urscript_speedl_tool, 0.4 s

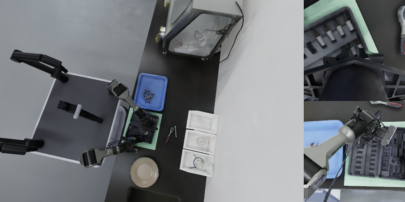R -127 1307 40, 10 94 34, 99 -5 -15, 0. L 18 1298 134, 27 95 -14, 71 -30 -64, 17. Camera 1337, 1 97 26, 100 -1 0

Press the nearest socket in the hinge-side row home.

speedl(in_tool([0.000, 0.000, 0.000, 0.00, 0.00, 0.00]), a=5) # right
rq_move(255) # right
speedl(in_tool([0.006, 0.013, -0.058, -0.02, 0.00, -0.01]), a=5) # left
rq_move(204) # left
